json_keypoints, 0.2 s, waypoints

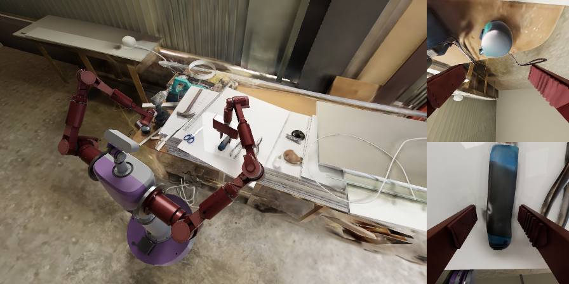R 529 -249 271, 0 0 -100, 1 -100 0, 53. L 415 388 116, 6 58 -81, -100 9 -1, 85. Camera -90 -563 1241, 47 31 -82, 55 -84 0
{"right": {"points": [528.9, -249.2, 391.2, 528.8, -212.2, 271.3, 529.6, -285.6, 271.1]}, "left": {"points": [408.0, 318.4, 212.9, 362.7, 392.9, 115.2, 467.5, 383.6, 116.1]}}

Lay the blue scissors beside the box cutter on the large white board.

{"right": {"points": [515.3, -224.0, 417.8, 515.6, -186.8, 297.9, 516.3, -260.0, 297.6]}, "left": {"points": [408.1, 318.5, 212.9, 362.6, 393.0, 115.2, 467.8, 383.7, 116.1]}}
